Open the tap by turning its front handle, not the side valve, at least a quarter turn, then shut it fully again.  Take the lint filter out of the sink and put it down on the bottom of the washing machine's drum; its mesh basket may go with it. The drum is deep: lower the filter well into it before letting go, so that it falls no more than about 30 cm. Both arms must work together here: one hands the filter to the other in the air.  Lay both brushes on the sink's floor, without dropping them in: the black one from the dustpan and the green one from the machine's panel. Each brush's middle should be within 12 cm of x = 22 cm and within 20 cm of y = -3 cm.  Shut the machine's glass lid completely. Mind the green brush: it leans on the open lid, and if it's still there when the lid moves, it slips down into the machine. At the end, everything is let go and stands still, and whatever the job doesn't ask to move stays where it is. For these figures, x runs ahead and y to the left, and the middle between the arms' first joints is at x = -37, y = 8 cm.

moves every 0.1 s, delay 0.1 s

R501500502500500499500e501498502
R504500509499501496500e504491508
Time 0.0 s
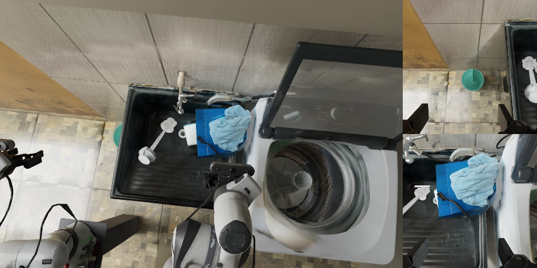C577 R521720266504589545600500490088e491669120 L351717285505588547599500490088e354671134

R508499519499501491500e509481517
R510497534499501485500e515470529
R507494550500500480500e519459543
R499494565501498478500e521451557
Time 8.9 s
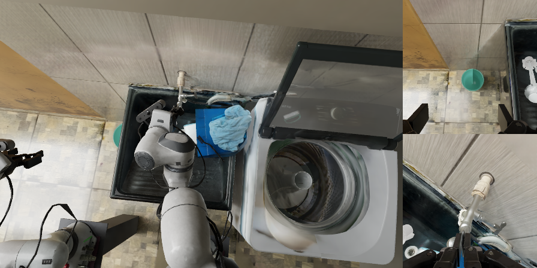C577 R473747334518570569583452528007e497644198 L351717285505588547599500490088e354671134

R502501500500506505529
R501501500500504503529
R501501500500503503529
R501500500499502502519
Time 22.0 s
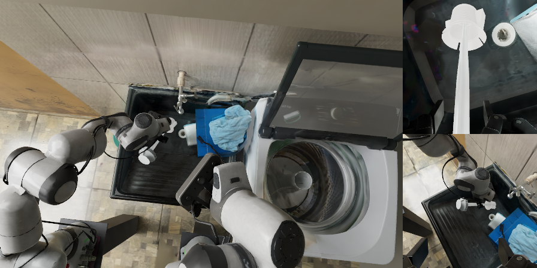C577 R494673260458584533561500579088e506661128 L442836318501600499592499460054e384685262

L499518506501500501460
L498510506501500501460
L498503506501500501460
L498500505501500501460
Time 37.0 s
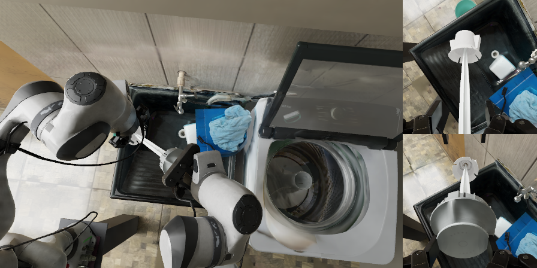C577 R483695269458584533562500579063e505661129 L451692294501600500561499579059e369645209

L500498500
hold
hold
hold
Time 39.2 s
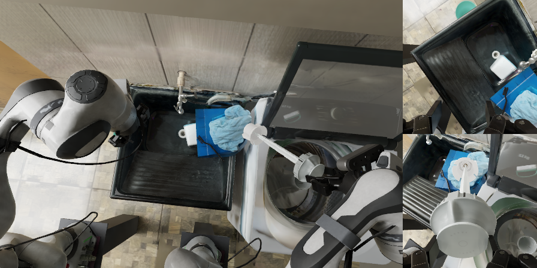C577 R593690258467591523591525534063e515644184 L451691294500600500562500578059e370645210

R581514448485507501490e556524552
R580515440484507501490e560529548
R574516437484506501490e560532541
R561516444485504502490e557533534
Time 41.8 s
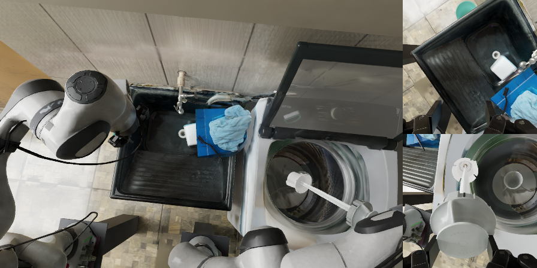C577 R627698228466594504593533514063e540657202 L450691294500600500562500579059e370645210

R499515500 L487502499500499500528
R499530500 L473503498500499500528
R499544501 L460505497500500499525
R499538501 L467503496500501499515
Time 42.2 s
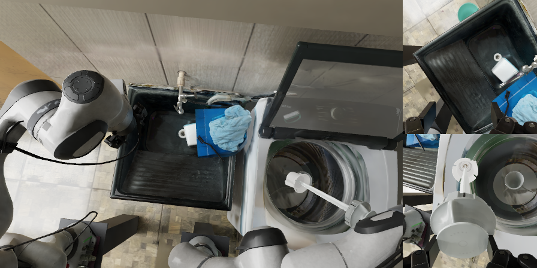C577 R627703228465594505593534514063e540656202 L445692294498600500561501579082e368644207

R497541499 L466504494500501498505
R497542498 L466505493
R497546496 L462507493
R497536495 L471506494500502497500
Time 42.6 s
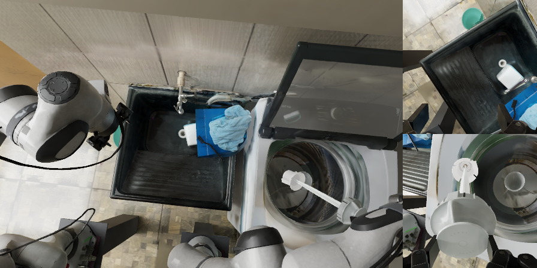C577 R627715229464593506593535513063e538655203 L433693294498600500561502580087e364643200

R497538494499498498490 L470506494501502497500
R497540494499498498490 L469506493501502497500
R498546495499498497490 L464507493
R498536495498498497490 L473506494
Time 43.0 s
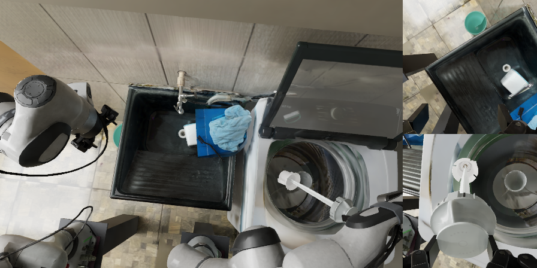C577 R627727229463593506593536513063e537655203 L421695293498600500561502579087e361643193

R498538495498498497490 L471506494
R499539495498498497490 L469506494
R500545495498498497490 L465506495
R500536494498498497490 L474505496
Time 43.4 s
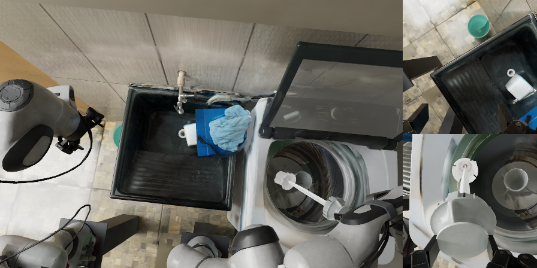C577 R626738229463593506593536513063e536655204 L410696292498600500561502579087e358643187

R501539494498498497490 L472505496
R502542495499498497490 L471505496
R503548496499498497490 L465506496
R503539497499498497490 L473504497
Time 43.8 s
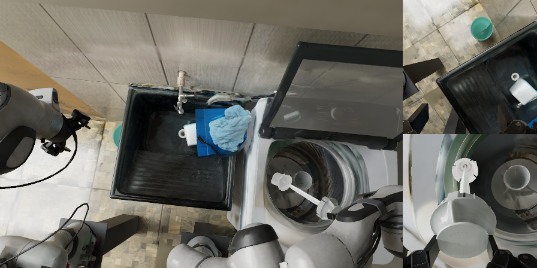C577 R625750229464593505593535513063e537655205 L400698290499600499561501580087e356644182

R504541498499498497490 L471504498
R505542499500499497490 L469504498
R505547499 L463505498
R505538498 L471504500
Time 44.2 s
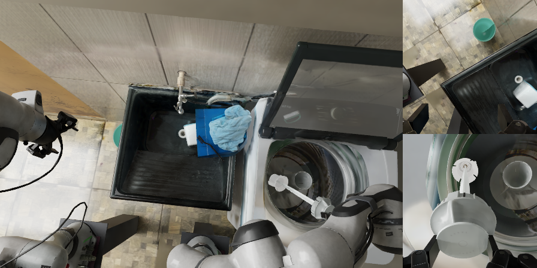C577 R625761229464593505593535513063e538657207 L389699289500600499561501580087e354644177

R505541497 L468504500
R505543497 L466505500
R505549497 L461505499
R505539496 L470504500
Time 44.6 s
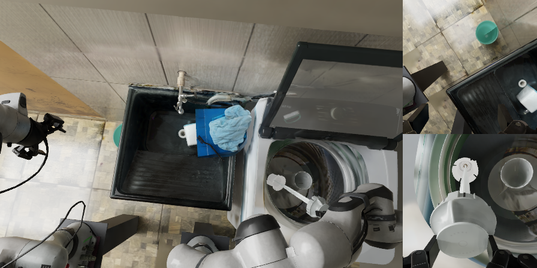C577 R625771229464593505593535513063e541660210 L380700289500600499560501580087e353645174

R505541496 L468503500
R505542496 L466503500
R506547497 L460504500
R506538496 L469503501
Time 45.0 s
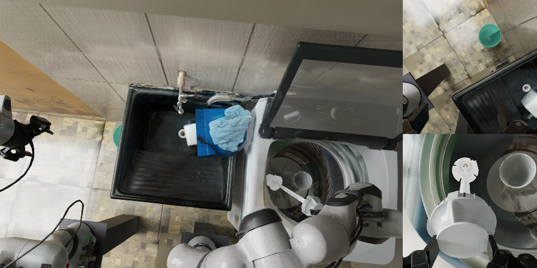C577 R625783229464593505593535513063e544663213 L369702288501600499561500580087e352646171

R506541495 L482502502
R507543495499498498490 L494500503
R507547496500498498490 L500499504
R506538495500498498490 L501498505
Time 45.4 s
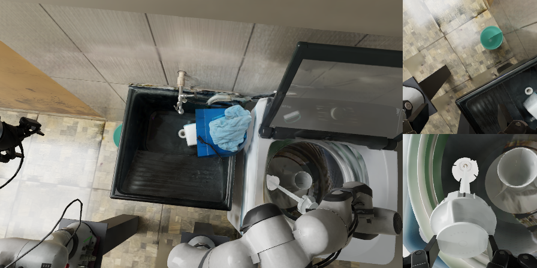C577 R624796229464593505593535513063e548669216 L363703287501600499560500580087e351647170

R507541495499498497490 L501498505
R508542495499498497490 L502498504
R508547496500498497490 L502499503
R508538495500498498490 L502499502
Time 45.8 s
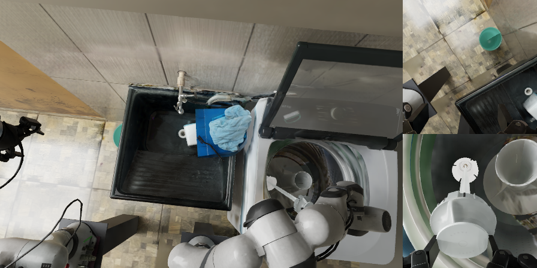C577 R624808229464593505593535513063e551674219 L363703288501600500562499579087e351647169

R509540495
R510542495500498498490
R511547496500498497490
R511539496499498497490
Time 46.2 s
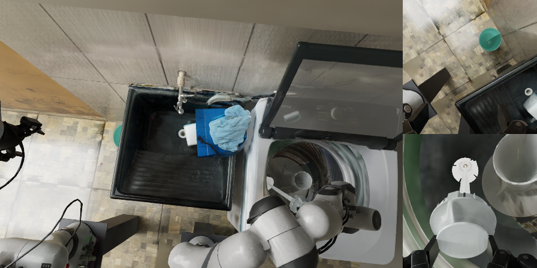C577 R623818229464593505593536512063e555679221 L363703288500600501562499579087e351647169

R511541496499498497490
R511544496499498497490
R511548497500497497490
R511539495500497498490
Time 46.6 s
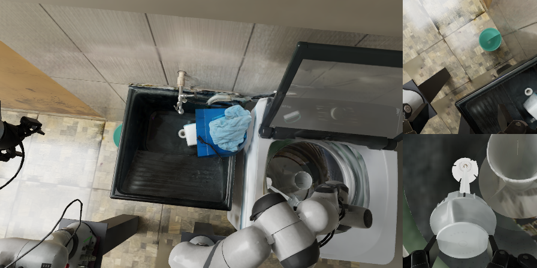C577 R623831229464593505593535512063e559687223 L363703288500600501562499578087e351647169

R511542495500497498490
R512544495500498498490
R512547496500498497490
R511540496500498497490
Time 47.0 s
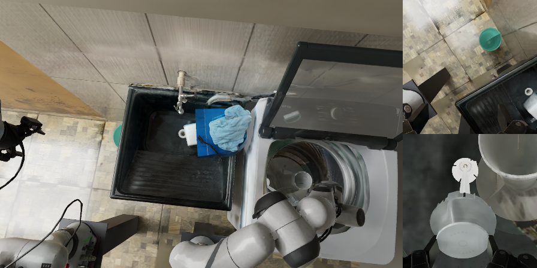C577 R623842229464593505593535512063e562695224 L363703288500600501562499578087e351647170

R510538495499497497490
R510533496499497498490
R510529496500497498490
R510526496500498498490
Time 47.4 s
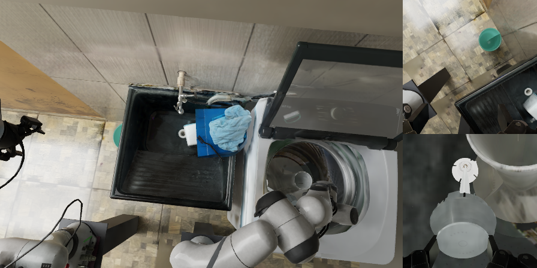C577 R623851229464593505593536512063e565702224 L363702288500600501562499578087e351647170

R510523495500498497490
R510520495500498497490
R509517496500497497490
R508516496500497498490
